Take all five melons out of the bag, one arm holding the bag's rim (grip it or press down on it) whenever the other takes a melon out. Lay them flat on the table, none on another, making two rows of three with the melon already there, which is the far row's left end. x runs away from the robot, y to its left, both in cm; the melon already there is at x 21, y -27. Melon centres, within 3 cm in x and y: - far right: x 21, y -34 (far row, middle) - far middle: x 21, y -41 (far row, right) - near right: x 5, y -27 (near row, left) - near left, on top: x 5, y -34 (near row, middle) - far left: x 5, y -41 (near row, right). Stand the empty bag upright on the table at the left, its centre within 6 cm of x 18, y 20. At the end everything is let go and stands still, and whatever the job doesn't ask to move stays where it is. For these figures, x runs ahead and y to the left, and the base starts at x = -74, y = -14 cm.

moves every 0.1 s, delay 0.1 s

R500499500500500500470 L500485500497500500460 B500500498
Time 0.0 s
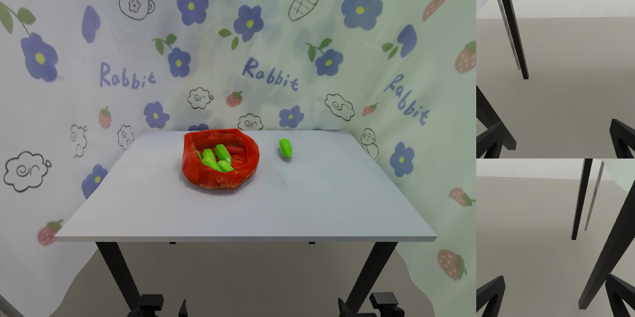C534 R575658326500536593600497501089e571648167 L454661327501537593600501499089e456649168 E500533

R499499499499500500470 L500470501495500500460
R498499499499500500485 L500467503497500500471
R498498499 L500466505497500500491
R498498499 L500467503495500499500
R498499500 L499471503497499500500
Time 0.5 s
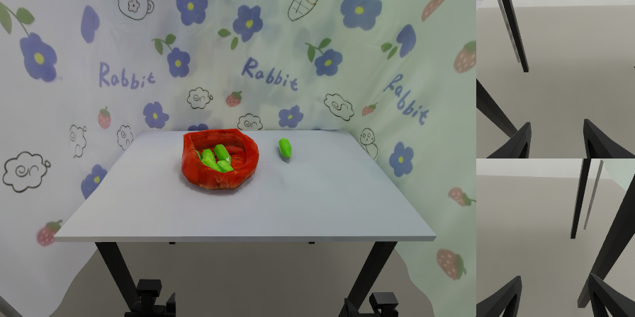C534 R576658326501536593600497500059e571648167 L454649325501548588600500499044e455650172 E500533

R498495500 L499468504498499500500
R498491499e505500501 L500467503495500500500e467506525
R498490500e505500501 L501470503497500500500e422498525
R498488500499499500500 L501464504496502501500e372484540
R498487500497499500500 L499459501492502502500e358474555
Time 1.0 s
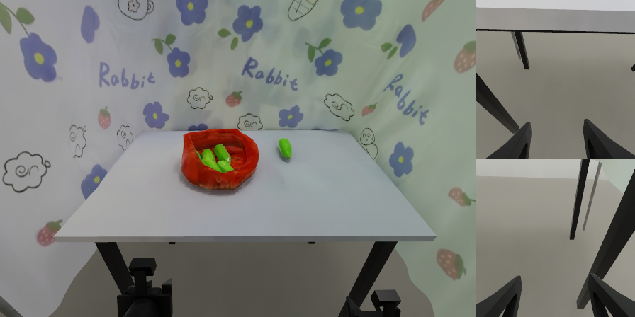C534 R576656326501538593600497500059e572648168 L453636326500550586600498501044e445652181 E500533

R498488500 L500464500492502502500e370470554
R498487501 L501460500491502503500e375466564
R498487500499500501500 L501458500489502504500e381462571
R498483500498500501500 L502459500489502504500e403467569
R499482500 L502460500489502504500e423461559
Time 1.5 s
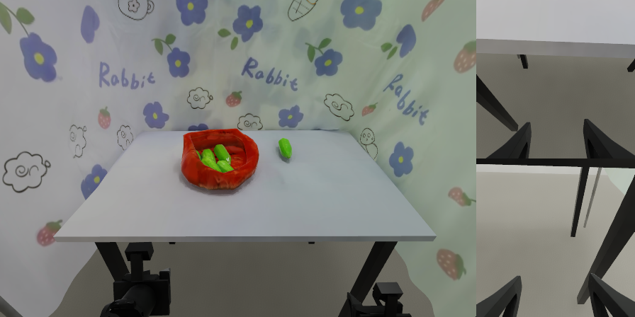C534 R575650326501541591600497500059e572648169 L455627327501554584600496501044e420646192 E500533

R499482500499500500500 L502463501490501505500e445457545
R499482499498500500500 L502467502492501505500e465457530
R498481499497500500500 L502473505495501503500e486463515
R498481499 L502481505496499502500
R499481499497500501500 L505486505497500500500
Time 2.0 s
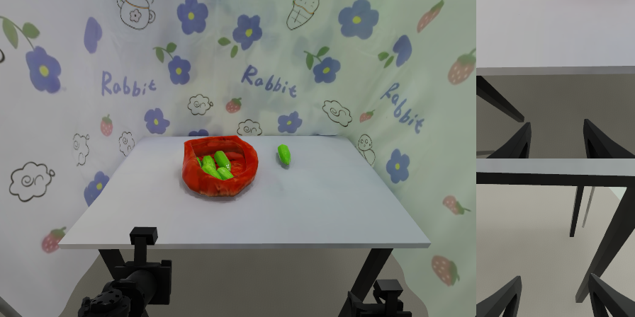C533 R578649327502543590600497499059e573647171 L458623329502562578600500498044e406640206 E500533

R498487499 L503487504497498500500
R497486499e503467498 L503485505496498501500
R498484499498500500500e504467498 L506485505496499500500
R497481499 L506484506496499500500
R498481498498499500500 L506484507496499501500
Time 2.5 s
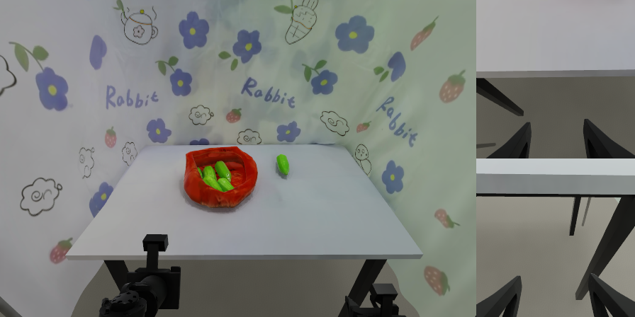C534 R575652323502545590600498499059e571644167 L457628326500566575600500500044e407639201 E500533

R498483498497499501500 L506485507496499501500
R498482499 L506485507496499501500
R498481499497500500500 L506484508496499501500
R498481498 L508485508496499501500
R497480499498499500500 L508484509496498501500
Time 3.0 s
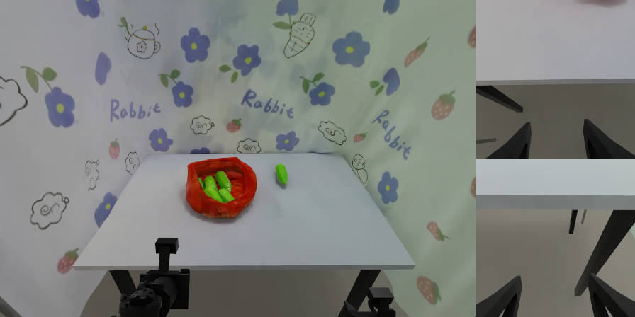C533 R578662326501548588600498499059e575648170 L463640331500569572600501499044e413644206 E500533

R497480499498499501500 L509485509496498500500
R497480499497500501500 L509486509495499500500
R497479500 L510486510495499501500
R497480501498500501500 L510486512497500501500
R497486500 L508488508496498501500
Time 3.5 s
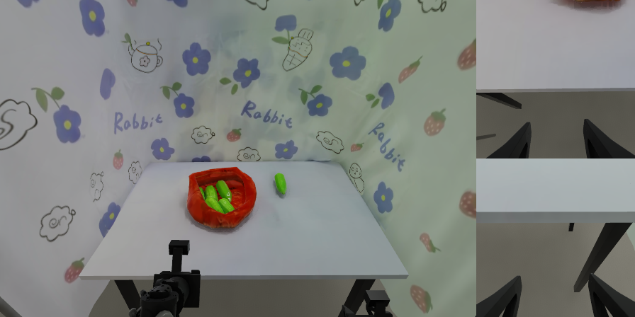C533 R577668329502551586600499498059e573649174 L467650339500573569600501499044e417648213 E500533

R496486500498499501500 L507488508496498501500
R496484499497499501500 L509489508496499501500
R495479501 L512490510496499501500
R495479502498500501500 L512486513497499501500
R495480501497500501500 L514486513496499501500
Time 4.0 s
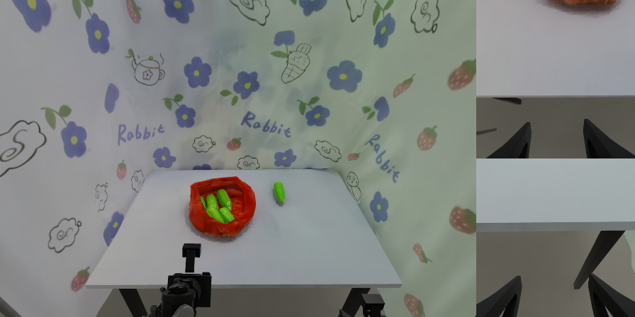C534 R578675324502553584600499498059e573649170 L473660338498576565600502500044e424650212 E500533

R494480501497499502500 L514487513496499501500
R494480502497499502500 L513487513496499501500
R494480502497500501500 L514487513496499501500
R493481502497500501500 L514486513496499501500
R493482502497500502500e503469505 L515486514495499501500
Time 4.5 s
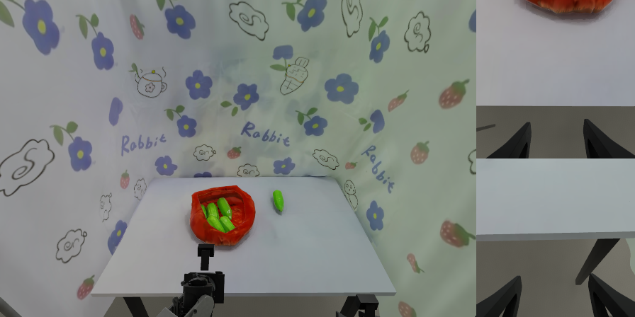C533 R577678328500557582600501499059e574648174 L481668344497580561600503501044e433651219 E500533

R495482502497500502500e504470505 L516485514495499501500
R495481502497499501500 L516485515495499501500
R495480503497499501500 L517486516497500500500
R495486502 L511488510496499501500
R494486502498500501500 L510488511496499502500
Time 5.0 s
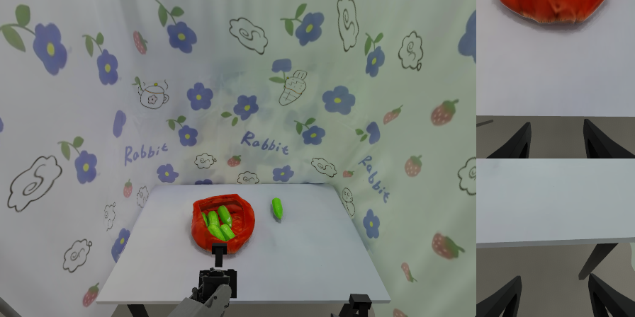C533 R566681330501561580600503496059e562646178 L479673353497583556600504499044e430649229 E500533

R493485501496500502500 L514488512495499502500
R492481503496500502500e500468508 L517486514495499501500
R491479505497499502500e501468509 L519482517495499501500
R492480504497499502500 L520483517495499501500
R494481504497500502500 L520484517494499501500
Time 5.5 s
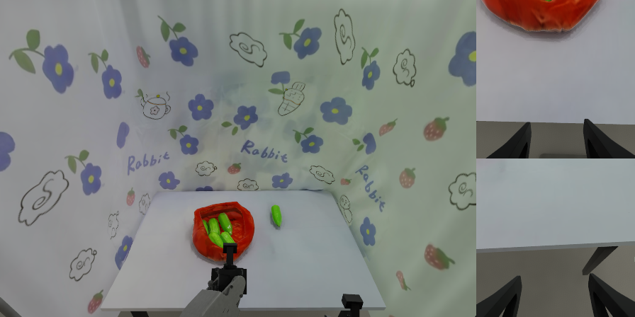C533 R575688330497565576600506499059e577648180 L498684355494587550600505503044e453650232 E500533

R493481504497500502500 L520484516494499501500
R491481504496500502500e501468509 L521482518494499502500
R492481504496500503500e503468509 L523481519493499502500
R492481504497499502500 L524481519493500502500
R495483503497499501500 L522481518493499502500
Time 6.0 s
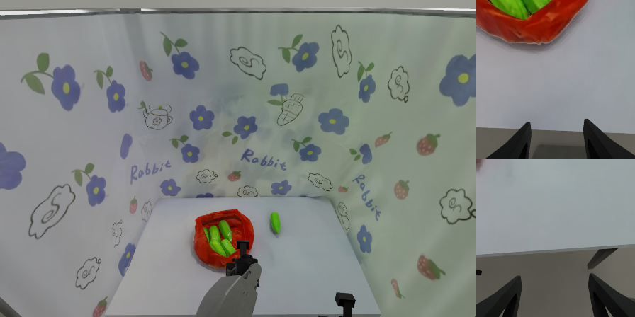C534 R569699335496569572599510497059e572654187 L505697366493590543600507502044e461653245 E500533

R496486502 L517482516494499502500e524456524
R495488502 L515484512495499501500
R495489501499499501500 L511487510496499501500
R495490500 L510489509
R496493501499500501500 L507492507
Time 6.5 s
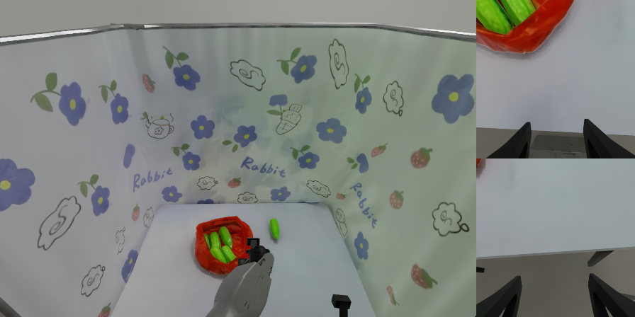C533 R566702335496571571599510495059e568652188 L510699371493593537600508501044e465647254 E500533

R496495501e507490503 L504496506498500501500e507484510
R495495501499499501500e508492503 L504496506497500501500
R497494500 L505493507
R500495501499500500500 L506491508
R499497500 L505495504
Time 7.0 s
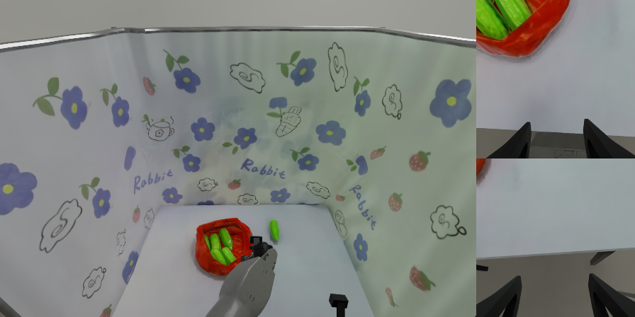C534 R565707334495572569599511496059e571656188 L513704372492593535600508502044e469649256 E500533

R498497500e504494501 L502498502e505492504
R498497500e504494501 Le503492503
R499498500 L499498501
L500498501
hold
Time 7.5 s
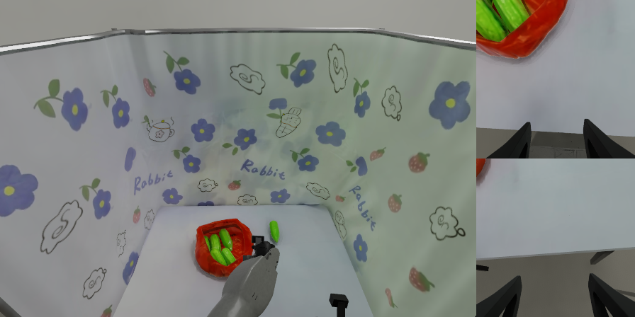C533 R567706335494572570599511496059e574654189 L514704372490594534600509502044e473647256 E496538

hold
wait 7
E373663
E373663
E411616
E474542
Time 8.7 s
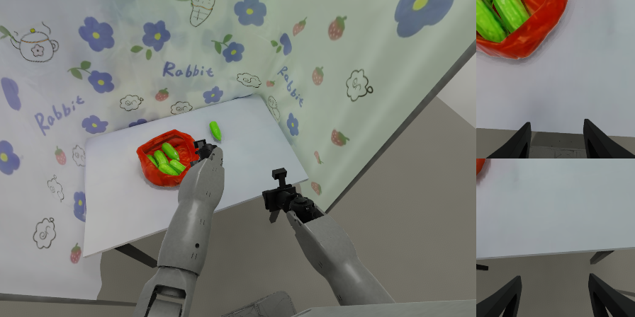C557 R532700342471572563595511531059e589648208 L470698360480594528593509536044e470640237 E479559

E500506
hold
B505501503
B510501507
B515502508
B518503510
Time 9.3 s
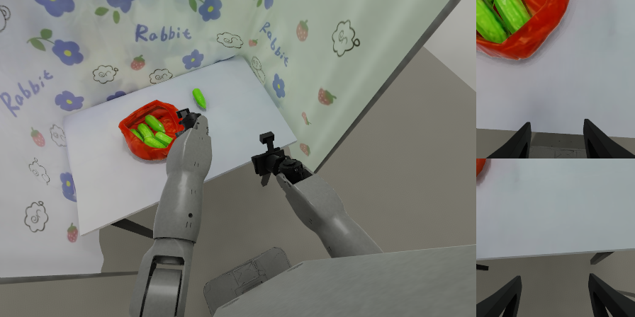C565 R517698346464572560591511541059e588647219 L453696357477594526588509546044e467639235 E474565

B519503511
B519503511
B519503511
B519503510
B519504510
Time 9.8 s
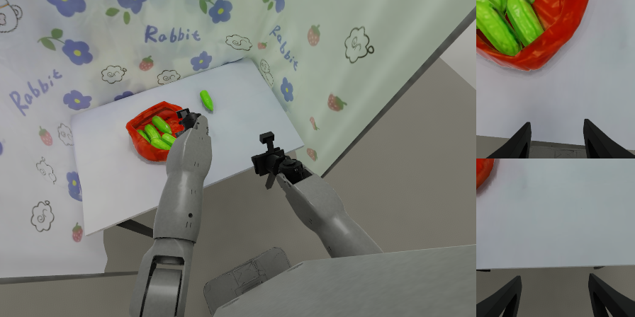C565 R514698345465572560591511540059e583646217 L450696357477594526589509545044e462638234 E474565

B519504510
B519504511
B519504511
B519503511
B519503510
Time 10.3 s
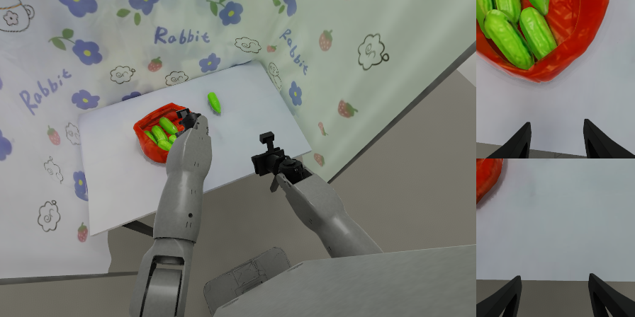C565 R516698347464572560591511541059e587647220 L452696358477594526588509546044e466639235 E474565

B519503510
B519503510
B519504511
B519504511
B519504511
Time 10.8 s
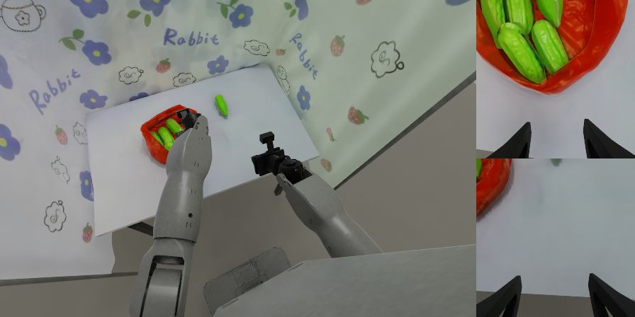C564 R514697350464572560591511541059e585645222 L451695360477594526588509546044e464638238 E474565

B519503511
B519503510
B519503510
B520503510
B520504511
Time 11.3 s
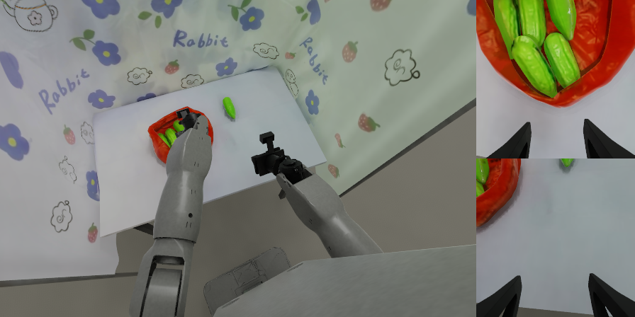C565 R521698347465572560591511539059e590647218 L458696359477594527589509544044e469639236 E474565

B520504511
B519504511
B519503511
B519503510
B519503510
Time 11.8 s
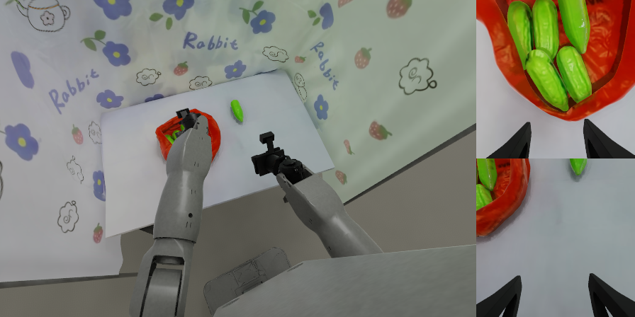C565 R515695343465572560591511540059e585644215 L451693354477594526589509545044e464636232 E474565

B519503510
B519504511
B519504511
B519504511
B519503510
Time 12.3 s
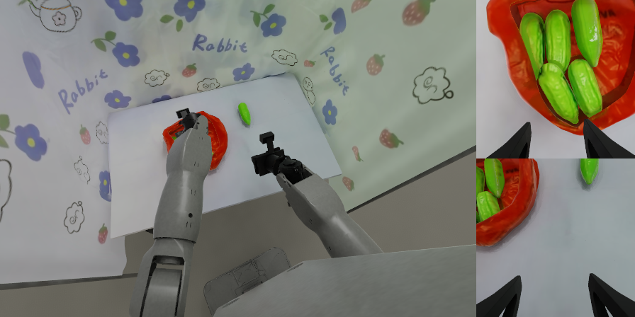C566 R519699346465572560591511540059e589648218 L456697358477594526589509545044e468640235 E474565

B520503510
B520503510
B520503511
B519503511
B519503511
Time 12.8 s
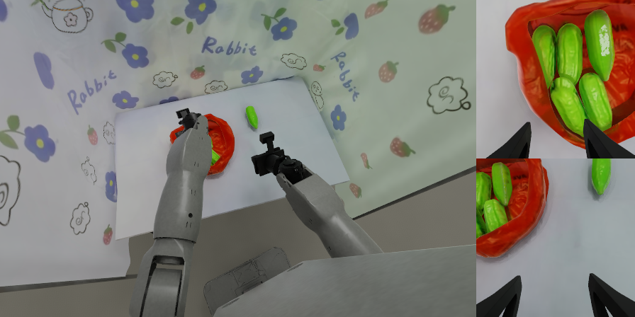C565 R524698345465572560591511540059e593646217 L460696357477594526589509545044e473639234 E474565

B519503511
B519504510
B519504510
B519504510
B519503510
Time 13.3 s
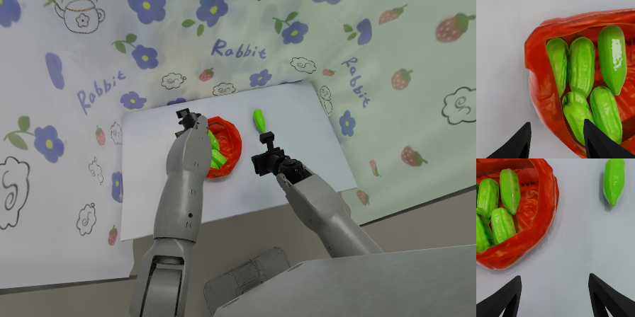C565 R520699351465572560591511539059e589647222 L457697362477594526589509545044e469640240 E474565

B520503511
B520503511
B520503511
B520503510
B514503507
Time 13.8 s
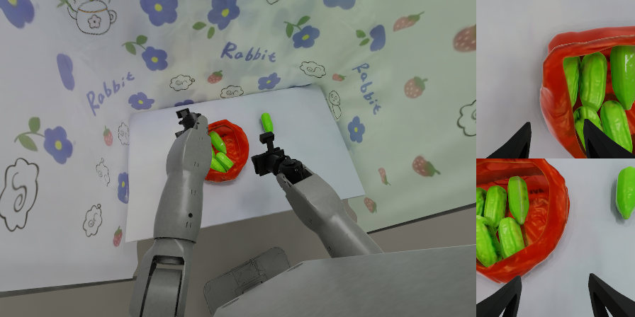C565 R518699346466572561592511538059e586647216 L455697358477594527590509544044e466640235 E474565

B509502504
B505502502
hold
hold
hold
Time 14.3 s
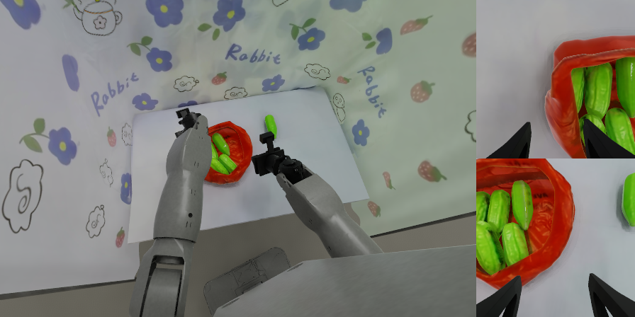C566 R520698344465572560591511539059e588647215 L456696355477594527589509544044e468638235 E474565

hold
L498508508498497501500
L497518515496494502500
L498520517497493502500
L500517516498494501500
L499518508497494501500
L497519502497494502500
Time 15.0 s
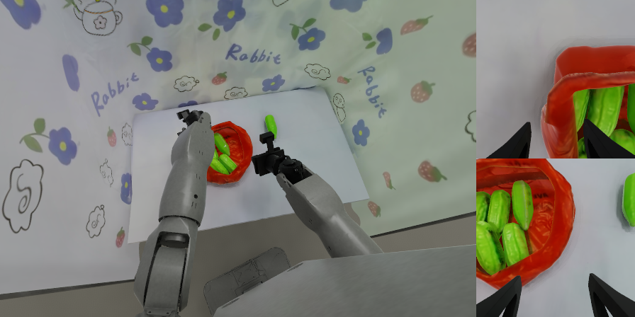C566 R520698343465572560591511539059e589647215 L454707360472594518584515553044e470633244 E474565

Re507499504 L498516502498496502494e498489514
Re508499504 L498515501498497501494e496489513
R489499504502498502500 L497506502499498500488
R476499508504496505500 L495498503501499501488
R466502510500493507500 L499496503501500500488
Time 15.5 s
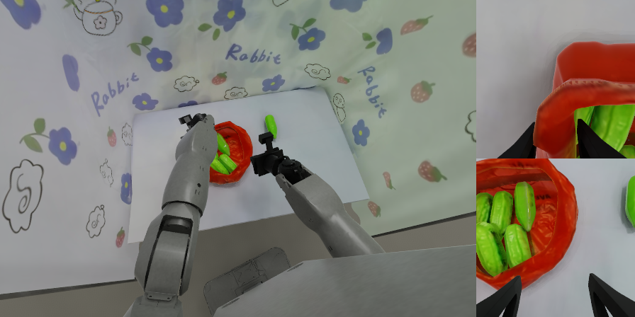C566 R515699344461569561590514542059e589647219 L454714360470594514581517557027e471629250 E474565

R464503511496491507500 L500498501500500500488
R467504514493490507500 L499498500500500500488
R469505515492489507500 L500498501500500500490
R469509513490488505500 L500499500500500500494
R469511512488488505500 Le493498500
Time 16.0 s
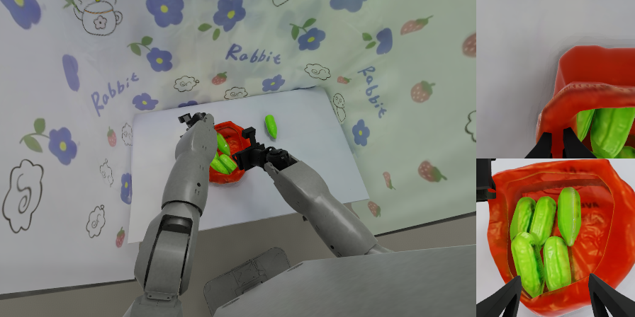C566 R498704348442570542577531555059e586649234 L454713361470594514581518556003e471629250 E474565

R470512512487489504500e495497552 Le492498500
R473512512489490503500e495494551 L498499500
R485506510494494502500 L497498500
R491507508494496500500
R488511501493496500500
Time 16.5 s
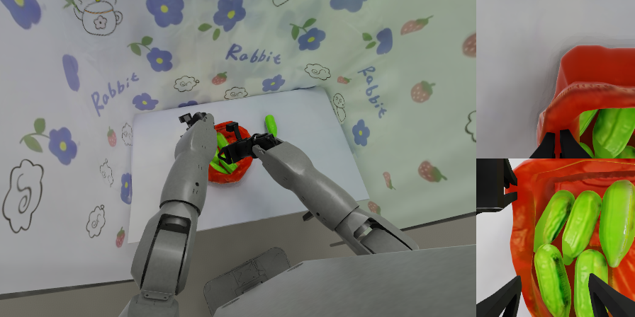C566 R485709351433571520566546560059e582648253 L454713361470594514581517556003e469629250 E474565

R488515500493496499500
R489507503495497500500e497494523
R493501504497498501500e503495518
R498502504498499500500 L500499500500500500496
R501505504 Le493498500
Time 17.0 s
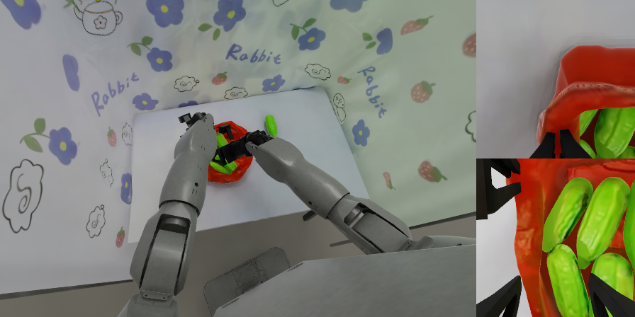C566 R480714350432572510562551560059e579646261 L454713361470594514581517556002e469629250 E474565

R498507500498500498500 Le493498500
R496505500498499499500e501496512 L498498501
R493503499498499499500e501495513 L500498501
R496503502498500499500 L502499500500500500504
R502502505 L502499500
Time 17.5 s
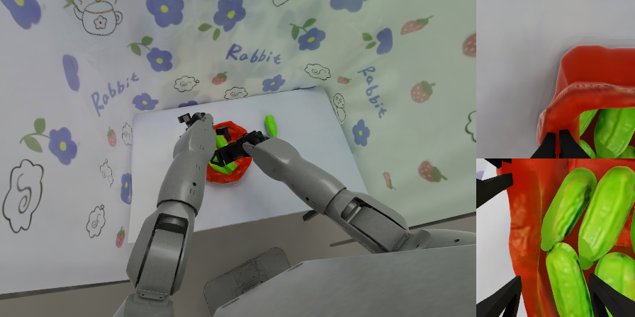C566 R478717349433574506562552558059e579645264 L454713361470594514581517557002e467629250 E474565

R502501503 L502499500
Re504497505
Re504497505
R502499502
R502499502
